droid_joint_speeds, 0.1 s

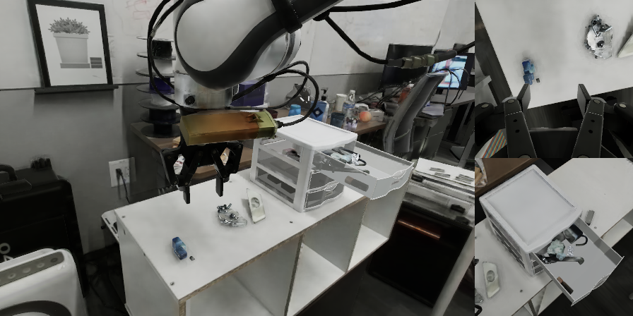R joints 28 38 -7 -86 3 123 32, 657 268 116, 0 -3 -100, -20 -98 3, 59. Camera 272 515 393, 70 -59 -40, -61 -79 7

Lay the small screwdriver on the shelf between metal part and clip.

[-0.02, -0.29, -0.12, -0.32, 0.06, -0.01, 0.34, 0.34]
